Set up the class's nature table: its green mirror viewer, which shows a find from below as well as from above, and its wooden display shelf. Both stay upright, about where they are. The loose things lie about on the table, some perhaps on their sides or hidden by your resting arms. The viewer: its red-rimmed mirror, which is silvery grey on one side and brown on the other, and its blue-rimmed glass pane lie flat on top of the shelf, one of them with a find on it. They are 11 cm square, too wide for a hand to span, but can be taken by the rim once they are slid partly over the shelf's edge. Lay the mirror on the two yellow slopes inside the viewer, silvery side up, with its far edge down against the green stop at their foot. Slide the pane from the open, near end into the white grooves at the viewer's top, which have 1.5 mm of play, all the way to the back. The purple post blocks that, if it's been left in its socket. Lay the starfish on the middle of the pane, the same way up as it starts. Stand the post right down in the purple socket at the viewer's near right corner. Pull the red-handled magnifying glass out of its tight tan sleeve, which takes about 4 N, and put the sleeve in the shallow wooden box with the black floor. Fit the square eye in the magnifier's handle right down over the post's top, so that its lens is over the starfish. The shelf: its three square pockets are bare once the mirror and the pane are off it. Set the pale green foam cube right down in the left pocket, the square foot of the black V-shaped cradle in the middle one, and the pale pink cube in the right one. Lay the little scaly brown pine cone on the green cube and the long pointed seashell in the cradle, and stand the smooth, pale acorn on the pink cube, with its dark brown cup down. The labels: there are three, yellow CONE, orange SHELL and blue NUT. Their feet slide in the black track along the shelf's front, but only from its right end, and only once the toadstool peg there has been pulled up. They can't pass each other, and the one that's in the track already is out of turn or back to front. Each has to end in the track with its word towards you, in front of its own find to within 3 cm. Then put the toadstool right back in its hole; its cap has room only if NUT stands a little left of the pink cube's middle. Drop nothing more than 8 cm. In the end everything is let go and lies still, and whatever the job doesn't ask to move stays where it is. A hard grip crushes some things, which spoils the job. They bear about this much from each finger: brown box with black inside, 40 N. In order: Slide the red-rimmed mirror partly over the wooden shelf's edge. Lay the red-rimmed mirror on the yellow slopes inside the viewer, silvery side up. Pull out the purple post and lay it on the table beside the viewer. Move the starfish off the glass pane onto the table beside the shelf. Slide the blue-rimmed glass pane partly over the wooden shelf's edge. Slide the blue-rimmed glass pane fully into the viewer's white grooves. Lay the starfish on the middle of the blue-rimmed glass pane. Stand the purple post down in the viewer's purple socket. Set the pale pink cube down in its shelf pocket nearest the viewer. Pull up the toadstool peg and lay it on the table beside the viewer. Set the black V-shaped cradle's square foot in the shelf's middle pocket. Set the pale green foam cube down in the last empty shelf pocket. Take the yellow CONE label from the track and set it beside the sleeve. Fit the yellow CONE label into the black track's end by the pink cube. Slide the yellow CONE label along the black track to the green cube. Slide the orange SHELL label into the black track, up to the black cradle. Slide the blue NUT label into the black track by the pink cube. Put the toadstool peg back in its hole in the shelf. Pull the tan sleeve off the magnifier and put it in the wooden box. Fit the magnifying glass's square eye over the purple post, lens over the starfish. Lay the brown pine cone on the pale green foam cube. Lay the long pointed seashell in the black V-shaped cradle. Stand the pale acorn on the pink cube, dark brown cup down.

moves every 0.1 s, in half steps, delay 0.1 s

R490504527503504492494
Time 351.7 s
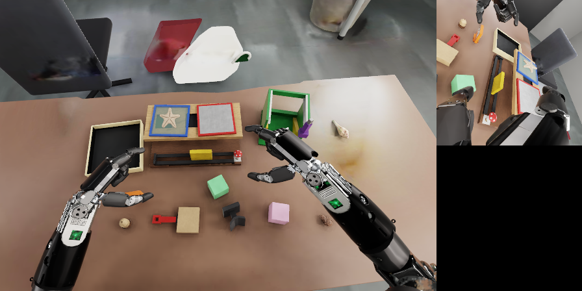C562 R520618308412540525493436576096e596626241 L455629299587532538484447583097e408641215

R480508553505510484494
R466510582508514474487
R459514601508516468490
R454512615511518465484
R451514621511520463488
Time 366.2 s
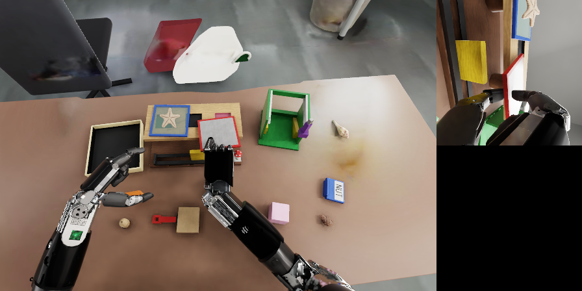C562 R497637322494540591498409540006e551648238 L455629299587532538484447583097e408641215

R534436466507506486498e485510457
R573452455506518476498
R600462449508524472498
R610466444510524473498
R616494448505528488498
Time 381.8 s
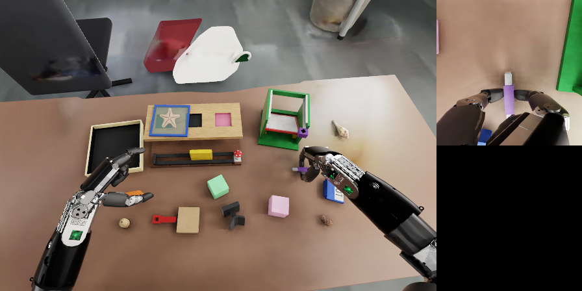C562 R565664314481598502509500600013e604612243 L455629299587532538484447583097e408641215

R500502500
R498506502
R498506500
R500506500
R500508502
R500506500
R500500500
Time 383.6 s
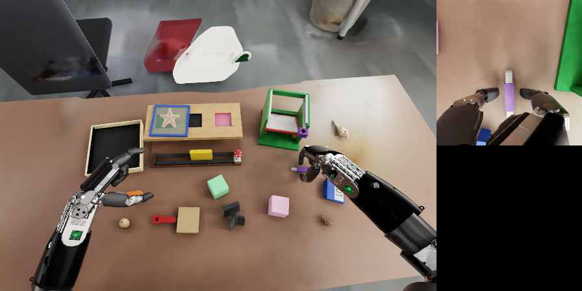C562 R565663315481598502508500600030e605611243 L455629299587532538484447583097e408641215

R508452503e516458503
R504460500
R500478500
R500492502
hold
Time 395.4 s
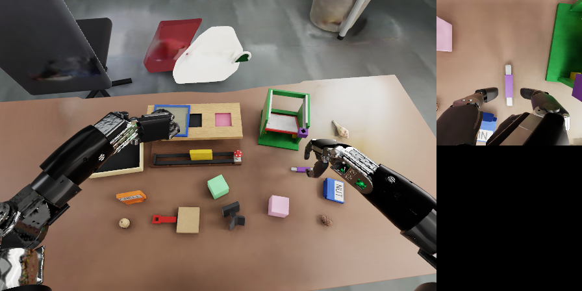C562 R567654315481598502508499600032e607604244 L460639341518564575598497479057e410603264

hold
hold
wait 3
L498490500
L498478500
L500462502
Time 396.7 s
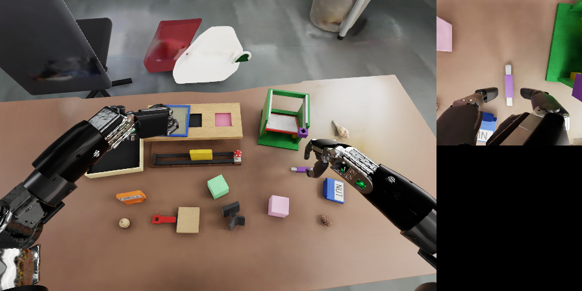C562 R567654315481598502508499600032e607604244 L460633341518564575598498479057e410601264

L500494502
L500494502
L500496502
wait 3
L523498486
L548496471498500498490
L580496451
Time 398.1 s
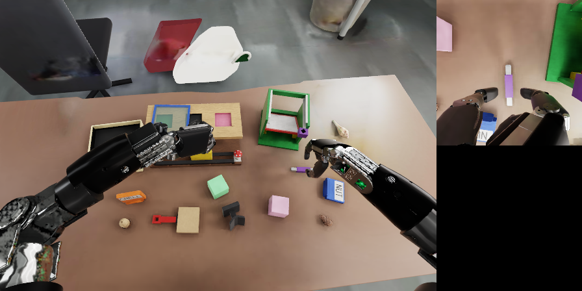C562 R567654315481598502508499600032e607604244 L489631325519566573597497477057e419606268

L632510449496512504490
L632516453496512504490
L629528463498510502490
L629538467500512498490
L603570485504510496490
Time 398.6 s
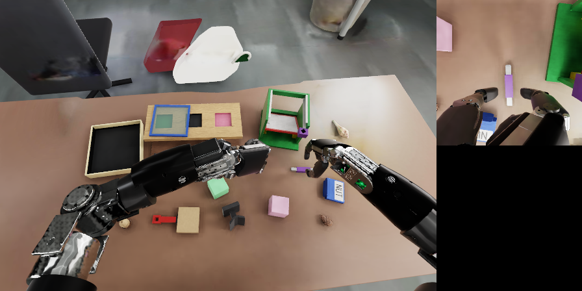C562 R567654315481598502508499600032e607604244 L521635315523569569595498469057e441610273

L580596502506508496490
L543606513506504498490
L525602514506502496490
L510580507
L504556496
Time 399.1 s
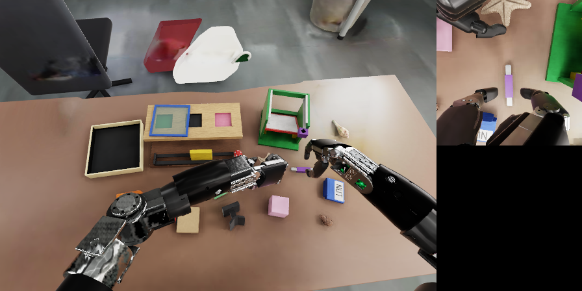C562 R567654315481598502508499600032e607604244 L536658317529563572594496465057e457616270

L502528496
L502512496
L502502496
L502502496
L502502498
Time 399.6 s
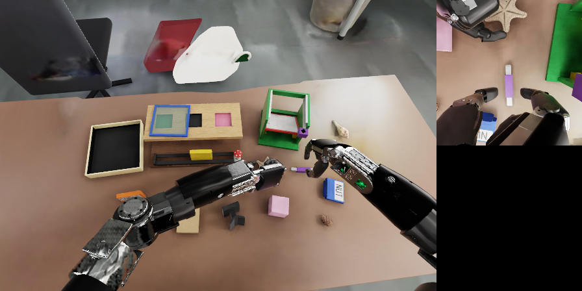C562 R567654315481598502508499600032e607604244 L536663316529564571594496465057e459618269

hold
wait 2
L500504498
L500506498
L500506500
L500506500
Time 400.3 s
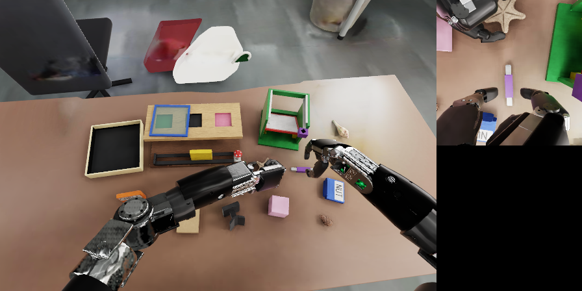C562 R567654315481598502508499600032e607604244 L536663316529563571593497465057e459618269

L500508500
L500508500
L500506500
L500506500
L500508500
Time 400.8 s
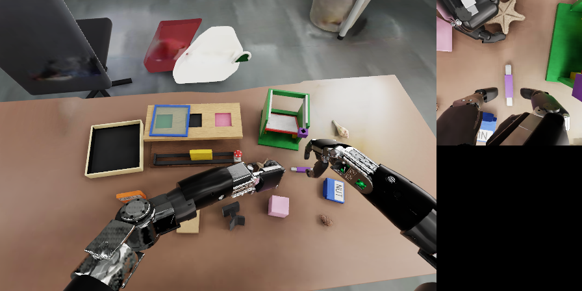C562 R567654315481598502508499600033e607604244 L536665316529563572593497465057e460619268

L500500500
L500500500
hold
hold
hold
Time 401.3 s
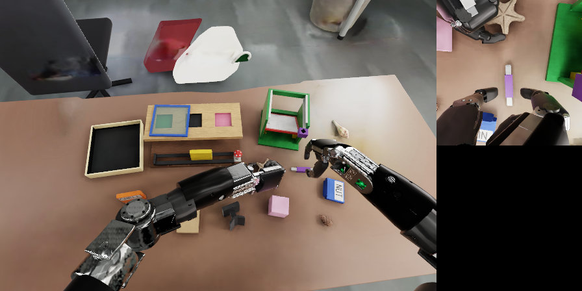C562 R567654315481598502508499600033e607604244 L536665316529563572593497465057e460619268

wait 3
L500498500
L500496500
L500496500502500500508
hold
L498498504500500500515
L496500504500500500515
L496498502500500500520
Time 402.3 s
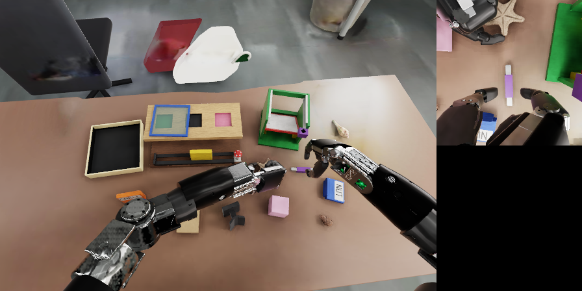C562 R567654315481598502508499600033e607604244 L537664316530563571593496464059e460618268

L496496498500500500517
L493480485500500500510
L488464473
L488464473
L490470477
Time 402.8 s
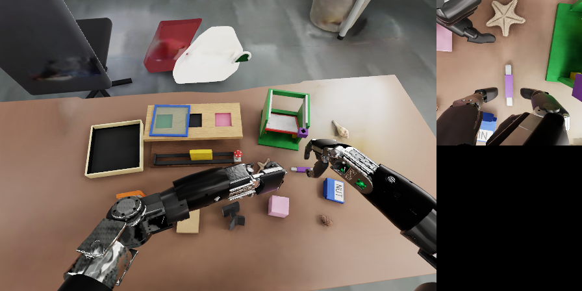C562 R567654315481598502508499600033e607604244 L535659313529563572593497464075e456618269

L495484488
L498496498
hold
hold
L484480505494488494492
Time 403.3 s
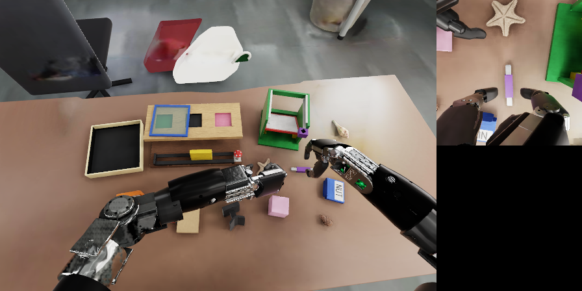C562 R567654315481598502508499600033e607604244 L534656310530563572593497464075e452618270

L467460512491478489492
L448440522487468483479
L438428526485462479481
L423424541486452471481
L414426550488446465489
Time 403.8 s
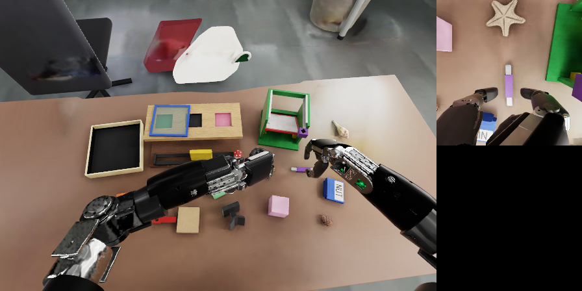C562 R567654315481598502508499600033e607604244 L523643315519567572598481491050e442619269

L406442560493444461493
L405456564497444458500
L405470571497444458500
L408476576497444460500
L412484584495442460500
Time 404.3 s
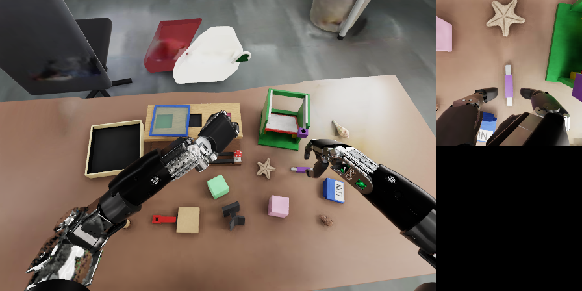C562 R567654315481598502508499600033e607604244 L499630332506566575576448539040e431622265

L414488588493442459500
L415492590495444460500
L417492592495446460500
L417494592497448460500
L417494592499450460500
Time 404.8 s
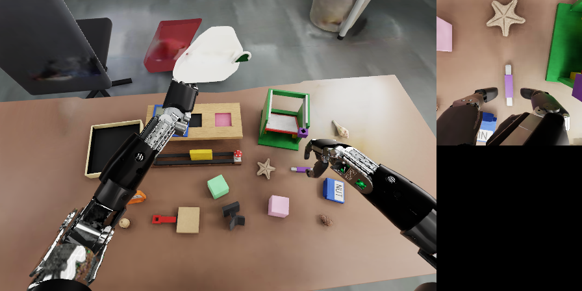C562 R567654315481598502508499600033e607604244 L476628356493569572524431569040e433621266

L430504581498460468500
L443510570500468474500
L471522546499482486500
L494530528498494496500
L505520512
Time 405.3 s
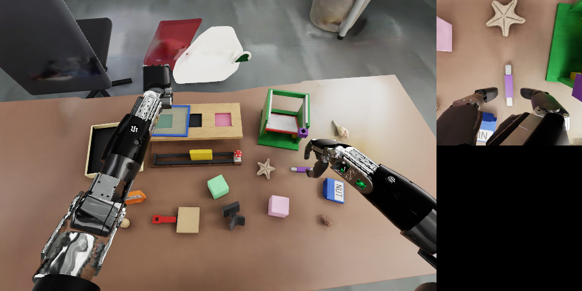C562 R567654315481598502508499600033e607604244 L461631373488572569488430571040e442611273

L506502502
L504498500
hold
hold
hold
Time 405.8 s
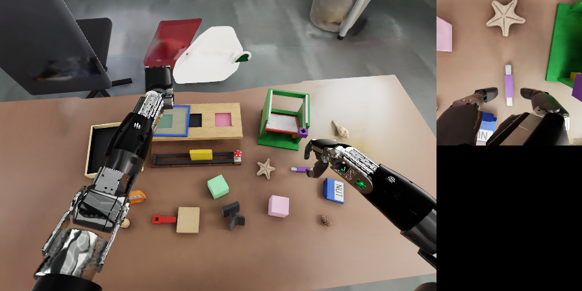C562 R567654315481598502508499600033e607604244 L461633374488572568488431571040e444608274

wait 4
L500502500
L498506500
L498508500
L498508500
L498508500
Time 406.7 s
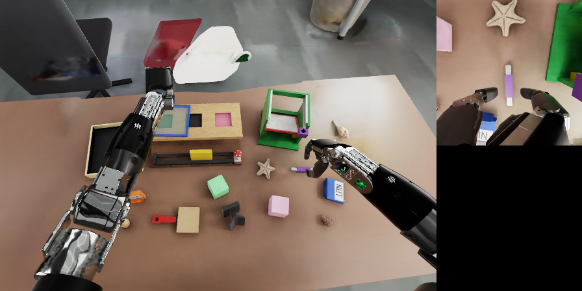C562 R567654315481598502508499600033e607604244 L461633374488572569488430571040e445608274

L498506500
L498506500
L500508500
L500510500
L500506500
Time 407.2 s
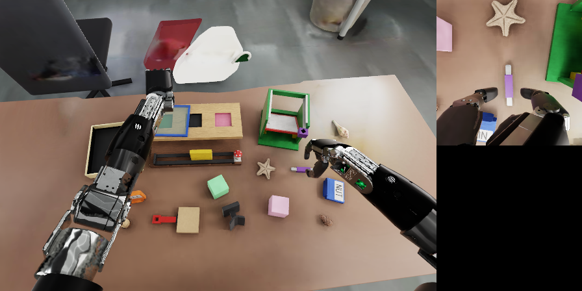C562 R567654315481598502508499600033e607604244 L461635374488572569488430571040e445607274

L500504498
L500504494
L497506492
L492506493
L492502493
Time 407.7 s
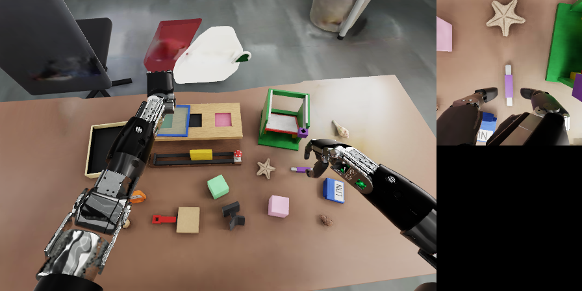C562 R567654315481598502508499600033e607604244 L462636373489572569488431571040e444610273

L494502494
L494502494500500502500
L495502492
L493504491
L493504491
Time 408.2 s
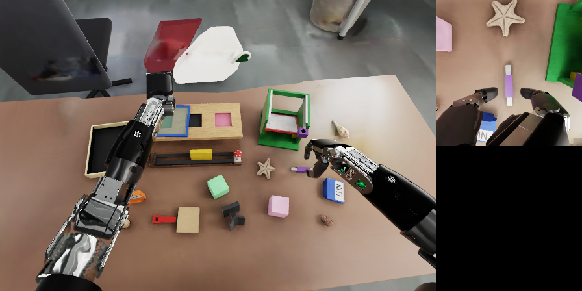C562 R567654315481598502508499600033e607604244 L462636371490572569488431571040e442614272

L493506491500500502500
L495506492
L495506492
L493508491
L493508491
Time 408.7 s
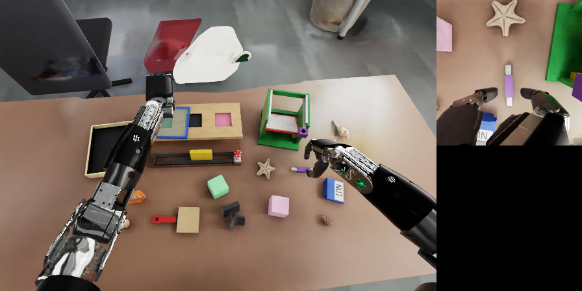C562 R567654315481598502508499600033e607604244 L462635370490571569489430570040e440617270

L493508489
L495508490498500502500
L500500500500500500500
L500500500
hold
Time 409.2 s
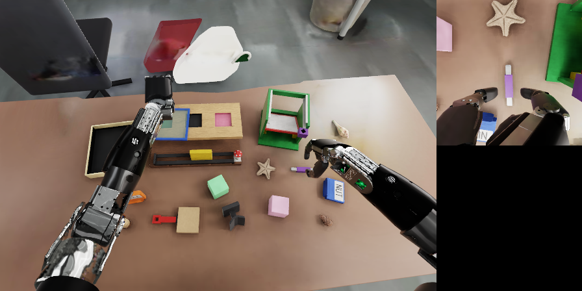C562 R567654315481598502508499600033e607604244 L462635368490571569489430570040e439619269

hold
hold
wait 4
L495502508
L493502514498500502500
L498502506
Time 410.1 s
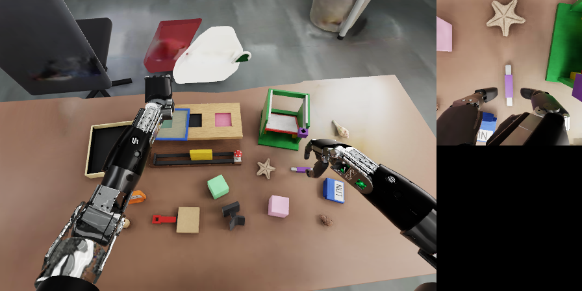C562 R567654315481598502508499600033e607604244 L461636369489572569489430571040e439619269

L502504496
L503506484500502500500
L502502476
L498504472
L496506472498502500500
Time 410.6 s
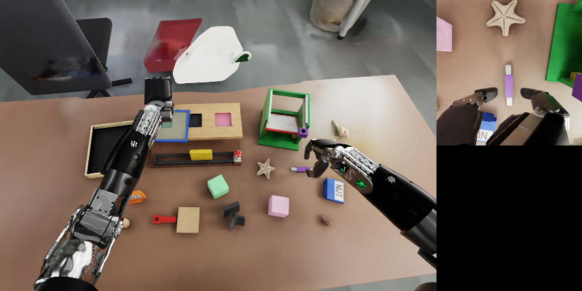C562 R567654315481598502508499600033e607604244 L461636366490571569490430571040e437621268

L496506472
L498508472
L499508484
L498508494
L498508498
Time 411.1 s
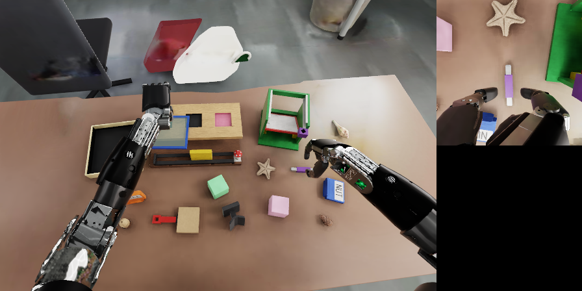C562 R567654315481598502508499600033e607605243 L461635361491571569490430571040e433626264

L498508498
L498508498
L498508498
L498508498
L498508498
R476490496514498505500 L492484497500500500500
R450480493530494508500 L484462495500500496500
R419470488543488509493 L455456463505498484500
R397462489553486512493 L429466431508496474500
R380466496549486511495 L408482413508492470500
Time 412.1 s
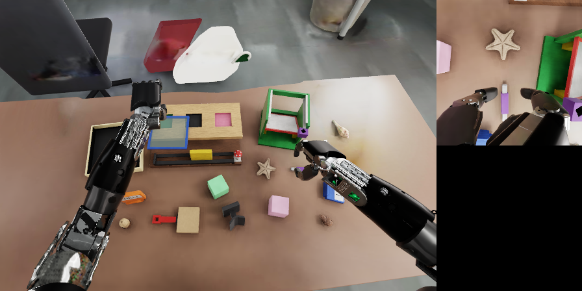C562 R554649314475593526504474597033e606609242 L456629356496571570484430570040e427628259

R373472503544486507500 L406480409508492468500
R365472511540486505500 L402480405508492467500
R365474513536486505500e430562553 L402482405510490467500
R367478509538486505500e421566545 L402486405510490469500
R365480503540486505500 L402488405508492468500
